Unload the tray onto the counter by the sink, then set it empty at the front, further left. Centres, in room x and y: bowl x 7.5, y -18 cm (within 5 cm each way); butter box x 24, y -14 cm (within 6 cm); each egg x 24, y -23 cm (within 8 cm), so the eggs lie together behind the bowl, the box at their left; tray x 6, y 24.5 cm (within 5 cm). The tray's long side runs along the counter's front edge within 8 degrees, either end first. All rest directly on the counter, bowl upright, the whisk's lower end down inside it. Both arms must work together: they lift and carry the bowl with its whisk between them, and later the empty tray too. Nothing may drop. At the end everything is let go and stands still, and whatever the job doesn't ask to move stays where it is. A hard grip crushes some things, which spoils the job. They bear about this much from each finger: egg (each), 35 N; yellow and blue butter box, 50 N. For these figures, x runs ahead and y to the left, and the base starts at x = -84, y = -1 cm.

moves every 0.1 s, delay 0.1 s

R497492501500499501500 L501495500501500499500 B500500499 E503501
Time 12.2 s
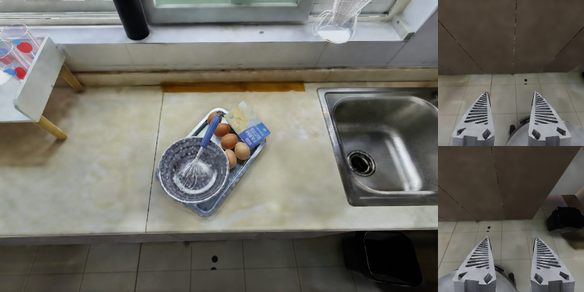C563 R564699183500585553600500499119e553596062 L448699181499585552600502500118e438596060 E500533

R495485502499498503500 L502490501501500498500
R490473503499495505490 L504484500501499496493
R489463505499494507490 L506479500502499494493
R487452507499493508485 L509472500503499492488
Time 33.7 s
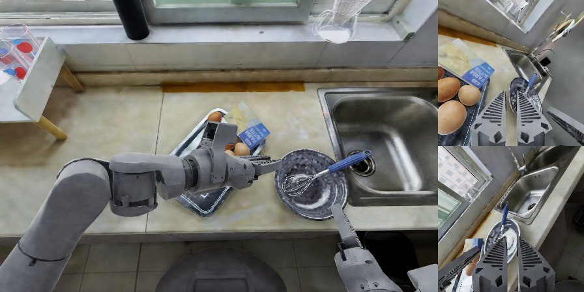C563 R565621272516558580561558446029e546577121 L533621302578554533563440450029e414577212 E500533

R466480549500477482500 L456486485506499507500e464489479
R469486546501477482511e516535558 L453490485507498508500e459484476
R474490540501476483511e514526554 L448494488507497508500
R478497536500477483516 L448500487508497509500
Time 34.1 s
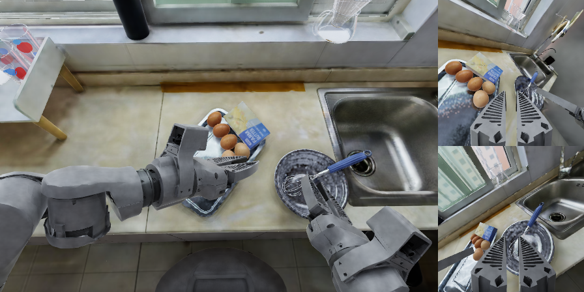C563 R552616288503556583587539470035e556590139 L515614298571557540569451447029e401573203 E500533

R475497537500477483511 L448506485510497510500
R475499539500477482516 L448511485510497510500e466478458
R473499539500476482511 L450514483509497510500e469475457
R473499539500476483516 L449515484508497510500
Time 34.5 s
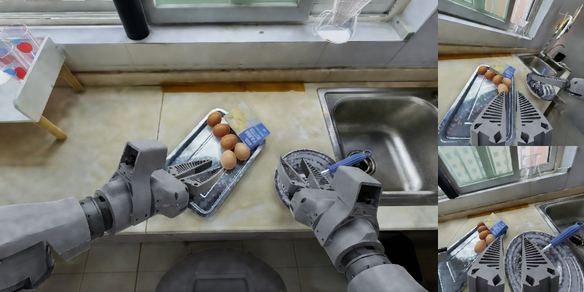C563 R541617301490557581599517501054e566596161 L494613294561559553577469444029e388566187 E500533

R475499540500477483512 L450516482508498510500
R476499540500477482516 L451517481508498510500
R480497541501478481511e548473572 L453518479507498509500
R485495541502480483514e545465568 L461518479505498507500
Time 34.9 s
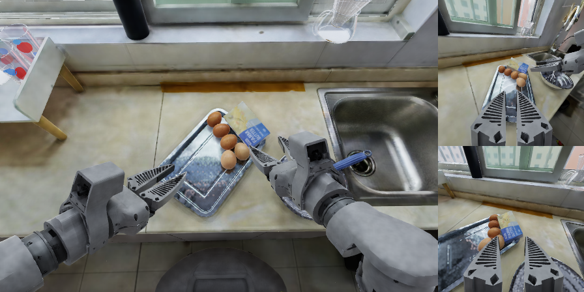C563 R527619314476562575594494535073e580593187 L473615291550558564583489445029e380555170 E500533

R490492541502482485510 L468518480504498506500e498489463
R495491534502488488509 L478514485502499504500e500495473
R499489527502492492505 L486510488501499502500
R500493514501496496500e512483518 L493505494
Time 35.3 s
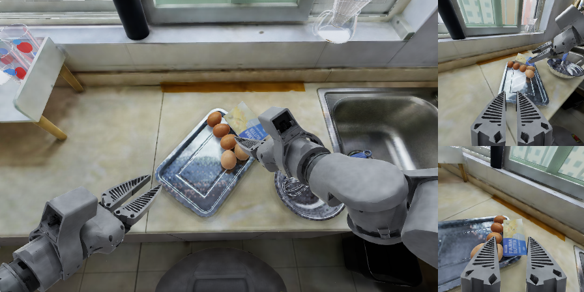C563 R520620325471567569580478555086e590582208 L460618287544557569585500447029e379550158 E500533

R504493509e510490508 L499504495
R503495505 L501502498
R500498502
hold
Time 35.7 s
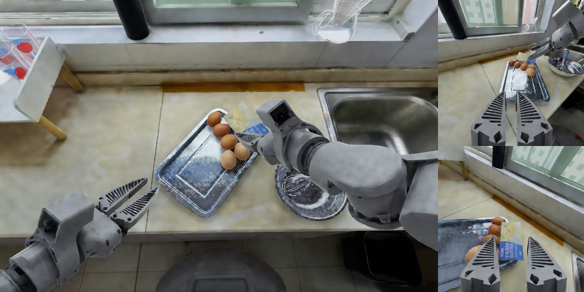C563 R521619328472567569579475557087e593578212 L459619285543557570585500447029e379550155 E500533

hold
hold
hold
hold
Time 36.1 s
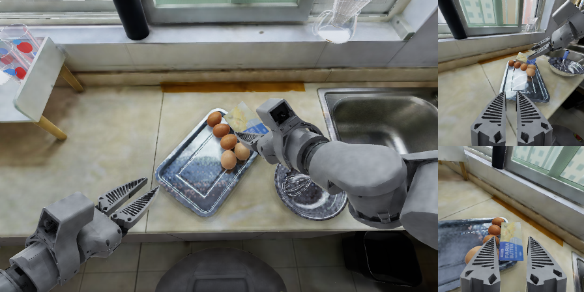C563 R520618328471567569579475557087e593578212 L459619285543557570585500447029e379550155 E500533

R498504505
R497509509501500500500
R496512516
R495514519502499500500e500496507
R495512520e499495509
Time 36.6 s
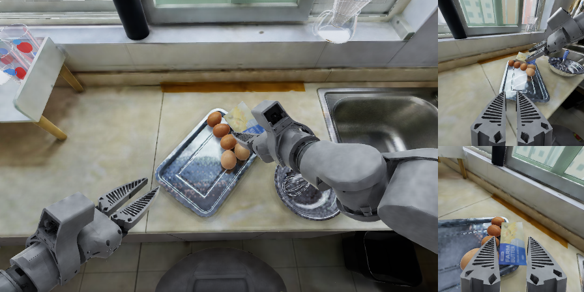C563 R519622330471567569579475557087e592578212 L460620285543557570585500447029e379550155 E500533

R499508520
R498508516
R497509512
R498504507500500499495
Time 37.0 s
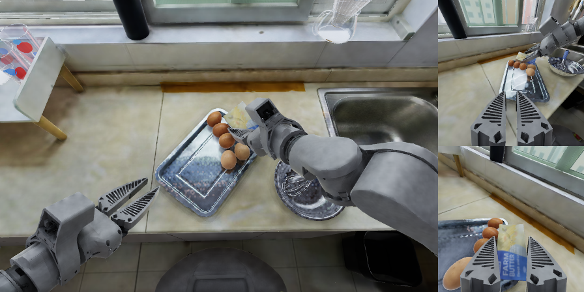C563 R516628337470566569578475557087e590577215 L460620285543557570585500447029e379550155 E500533

R500499504501501499495
R501499502501501499491
R502501500500500500491
R503501500500500500491
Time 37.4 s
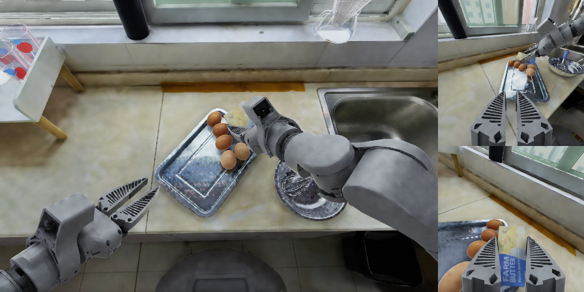C563 R515628339471565570578475557078e589577216 L460620285543557570585500447029e379550155 E500533

R503501500500500499491
R502501500500500499491
R502501500500500500491
R502500500500500500495
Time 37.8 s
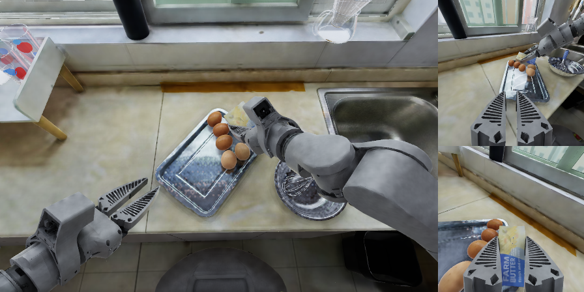C563 R516628338471566570578475557072e589577216 L460620285543557570585500447029e379550155 E500533

R502500500500500500495
R502495502500500500495
R504490503500500500506
R506480506
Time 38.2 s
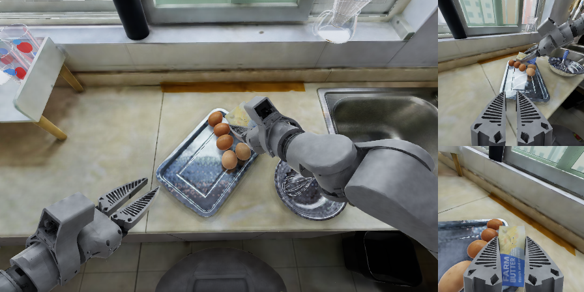C563 R517628339471566570578474557072e590577216 L460620285543557570585500447029e379550155 E500533

R506473508
R504475508
R502480506
R499488503
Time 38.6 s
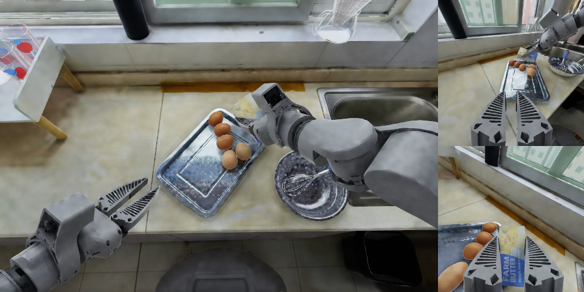C563 R520621341472566570578474557072e591574219 L460620285543557570585500447029e379550155 E500533

R497492502
R496495500
R496495500
R496495501
R497496501
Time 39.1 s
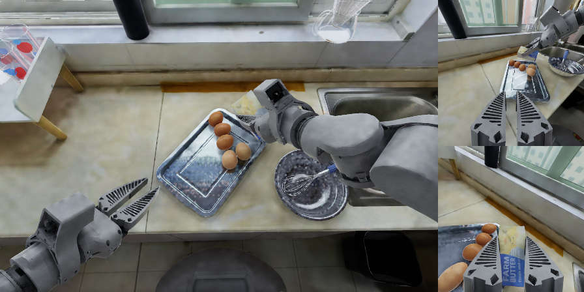C563 R520620341472566570578474557072e591574220 L460620285543557570585500447029e379550155 E500533

R497496501
R498497501
R498498501
hold
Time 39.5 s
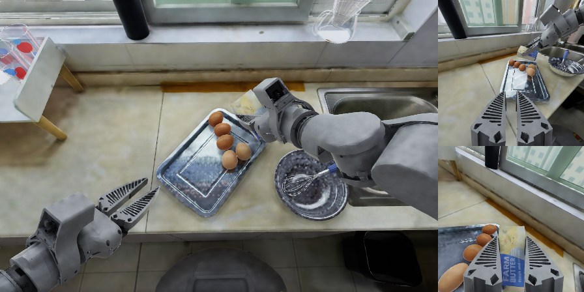C563 R520619341471566570578474557072e591574220 L460620285543557570585500447029e379550155 E500533

hold
hold
R507500502499503502500
R514501504497507503500
R527506506495513506500
